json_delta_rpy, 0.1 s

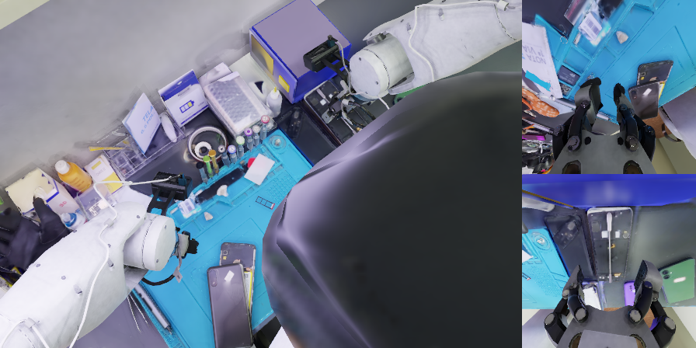R 377 -342 60, 20 -1 -98, -5 -100 0, 96. L 354 107 62, 3 -15 -99, -76 -65 8, 20. Camera 159 64 906, 24 -19 -95, -63 -78 0

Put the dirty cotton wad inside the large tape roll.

{"left": {"position": {"x": -0.7, "y": -5.5, "z": -0.5}, "rotation": {"roll": -0.5, "pitch": 0.6, "yaw": 1.7}, "grip": 0.17}}
